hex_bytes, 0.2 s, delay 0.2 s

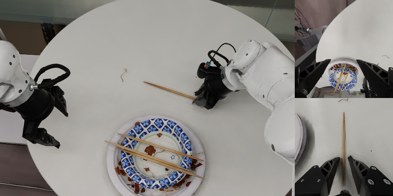R 150 816 527, -44 88 18, 38 0 92, 21. L -210 691 356, 31 95 -5, 14 0 99, 71. Camera 827, 0 84 54, 100 0 0

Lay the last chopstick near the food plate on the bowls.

8028047FA7EF7FC7F8FFF800800800800800800000
